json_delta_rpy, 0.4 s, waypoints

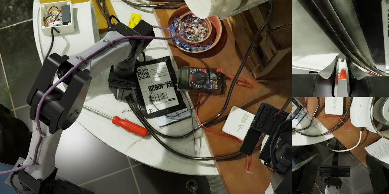R 280 -251 317, 48 0 -88, 2 -100 1, 87. L 331 140 13, -16 4 -99, 25 -96 -8, 13. Camera 75 -67 1006, 27 13 -95, 43 -90 0

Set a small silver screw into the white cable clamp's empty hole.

{"left": {"position": {"x": 0.4, "y": -0.1, "z": -0.8}, "rotation": {"roll": 0.0, "pitch": 0.1, "yaw": -0.4}, "grip": 0.00}}
